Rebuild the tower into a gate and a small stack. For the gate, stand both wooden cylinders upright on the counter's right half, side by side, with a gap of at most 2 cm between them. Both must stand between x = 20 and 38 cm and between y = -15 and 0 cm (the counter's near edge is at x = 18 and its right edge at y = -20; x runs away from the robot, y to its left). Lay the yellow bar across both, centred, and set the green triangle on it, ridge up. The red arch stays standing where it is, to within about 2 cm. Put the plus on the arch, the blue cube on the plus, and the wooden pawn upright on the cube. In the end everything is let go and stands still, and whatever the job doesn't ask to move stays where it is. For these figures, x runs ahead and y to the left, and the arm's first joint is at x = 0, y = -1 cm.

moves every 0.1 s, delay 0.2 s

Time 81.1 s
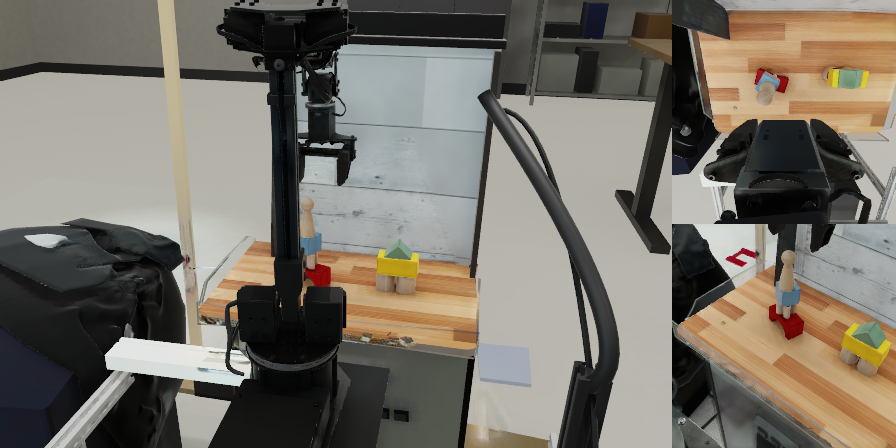C523 R494567445501600500402501520055

done
